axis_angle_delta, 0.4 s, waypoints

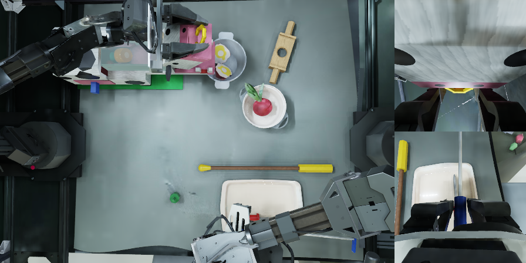R -209 -108 104, -4 -62 -78, -100 9 -2, 18. L 224 22 269, -1 -100 -9, 100 -1 -1, 39. Camera 9 3 859, 3 5 -100, 0 -100 -5

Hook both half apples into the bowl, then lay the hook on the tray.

right position: -1.7 -0.2 -4.6; rotation: 0.29 0.05 0.96 5.4; gripper: 0.0
left position: 0.0 0.0 0.0; rotation: -0.85 0.23 0.48 0.1; gripper: 3.3
